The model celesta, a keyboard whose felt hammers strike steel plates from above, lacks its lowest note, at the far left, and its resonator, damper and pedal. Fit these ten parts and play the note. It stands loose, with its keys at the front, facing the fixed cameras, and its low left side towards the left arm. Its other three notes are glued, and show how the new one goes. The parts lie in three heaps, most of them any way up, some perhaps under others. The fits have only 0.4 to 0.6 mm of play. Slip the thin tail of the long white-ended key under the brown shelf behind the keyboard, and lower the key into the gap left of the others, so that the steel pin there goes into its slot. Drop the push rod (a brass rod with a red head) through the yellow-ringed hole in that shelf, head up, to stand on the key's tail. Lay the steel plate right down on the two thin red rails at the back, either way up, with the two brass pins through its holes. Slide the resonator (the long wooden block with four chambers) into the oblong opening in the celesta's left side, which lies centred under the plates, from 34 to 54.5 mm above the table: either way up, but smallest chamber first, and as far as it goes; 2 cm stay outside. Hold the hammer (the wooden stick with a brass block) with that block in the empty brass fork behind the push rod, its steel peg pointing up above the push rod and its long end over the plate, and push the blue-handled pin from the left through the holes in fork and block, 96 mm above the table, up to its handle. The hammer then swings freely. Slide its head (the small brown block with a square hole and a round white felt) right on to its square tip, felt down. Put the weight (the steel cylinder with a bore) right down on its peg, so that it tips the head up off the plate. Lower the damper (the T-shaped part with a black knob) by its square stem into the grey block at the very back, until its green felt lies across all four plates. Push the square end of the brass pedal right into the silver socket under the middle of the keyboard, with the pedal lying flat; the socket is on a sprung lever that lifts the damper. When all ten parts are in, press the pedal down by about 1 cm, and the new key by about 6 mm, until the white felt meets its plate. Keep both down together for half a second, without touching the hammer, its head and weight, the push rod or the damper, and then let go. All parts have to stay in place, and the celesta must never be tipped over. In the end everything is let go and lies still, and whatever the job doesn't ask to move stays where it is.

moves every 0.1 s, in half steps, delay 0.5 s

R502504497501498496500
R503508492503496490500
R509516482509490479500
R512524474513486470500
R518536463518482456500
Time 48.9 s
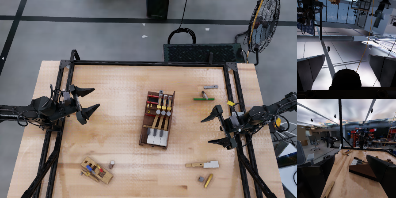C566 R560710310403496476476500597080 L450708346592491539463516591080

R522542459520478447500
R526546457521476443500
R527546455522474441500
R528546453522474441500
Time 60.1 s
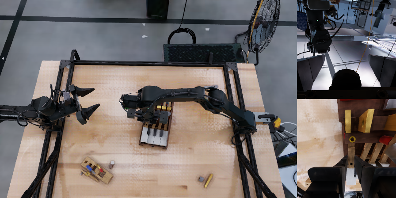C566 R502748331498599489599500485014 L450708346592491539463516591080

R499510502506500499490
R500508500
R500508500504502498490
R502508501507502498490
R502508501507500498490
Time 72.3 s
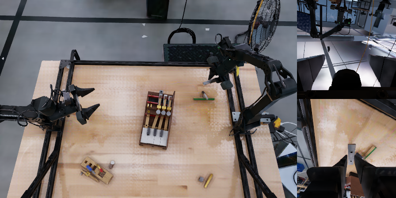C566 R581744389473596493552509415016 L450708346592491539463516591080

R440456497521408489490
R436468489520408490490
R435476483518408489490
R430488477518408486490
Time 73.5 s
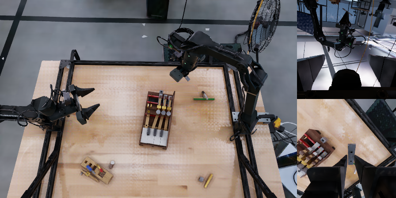C566 R543725383500600508560493580016 L450708346592491539463516591080

R425500470518408486490
R431510468516408482490
R438518466514412478490
R453532462512414471490
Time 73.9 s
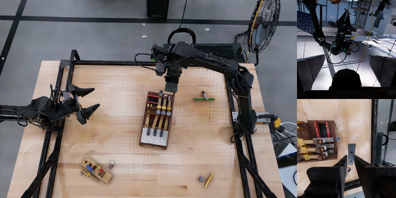C566 R527725377499598519500481598016 L450708346592491539463516591080

R463540462510418467490
R477546465508428466490
R481544468507436468490
R488536476505452474490
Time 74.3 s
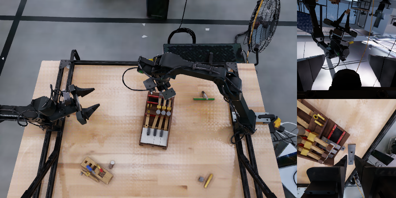C566 R513727370496596528440475576016 L450708346592491539463516591080

R492528481504460478490
R495518486502476487490
R496512492500486493490
R498504496
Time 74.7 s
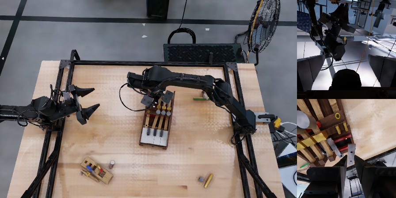C566 R508736363501595531406490534016 L450708346592491539463516591080

hold
hold
hold
hold
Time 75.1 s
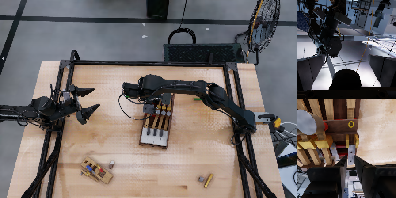C566 R507740361505594533401500515016 L450708346592491539463516591080

R502502501
R504504501
R504504501
hold
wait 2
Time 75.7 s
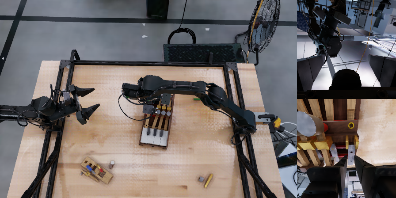C566 R507740361505594533401500515016 L450708346592491539463516591080

R500502500
R500506500
R500506500
R500506500
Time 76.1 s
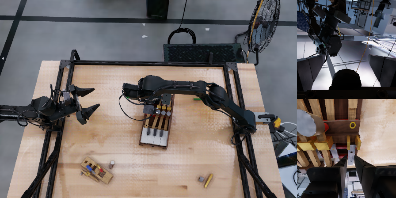C566 R507741361505594533401501515016 L450708346592491539463516591080

R500506500
R500506500
R500504500
hold
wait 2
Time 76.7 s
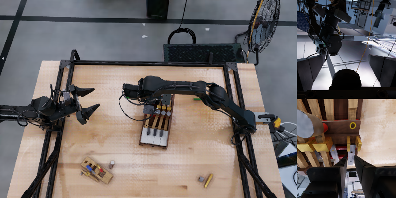C566 R507742361505594533401500515016 L450708346592491539463516591080

hold
hold
R500504500
R500508500
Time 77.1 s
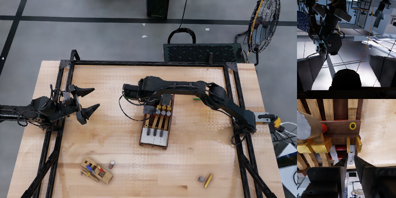C566 R507742361505594533401500515016 L450708346592491539463516591080

R502506501
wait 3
R500498500
hold
hold
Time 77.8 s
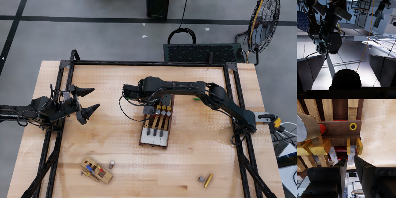C566 R507743361505594533401501515016 L450708346592491539463516591080

hold
hold
R500500500500500500514
R500500500500502500508
R500500500500500500506
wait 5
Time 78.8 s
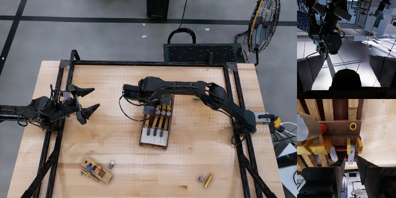C566 R507743361505594533401501515024 L450708346592491539463516591080

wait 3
R500496497
R499494494
R497484485
R495476476
R495448476496506512500
R495424481492512524500
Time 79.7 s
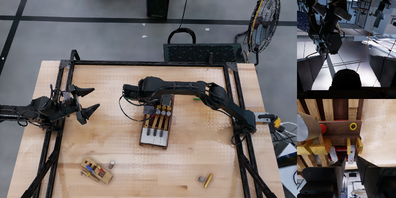C566 R507743361505594533401500515024 L450708346592491539463516591080

R490408480485520539500
R488406476482526547500
R478446446478528541500
R467486417476528535500
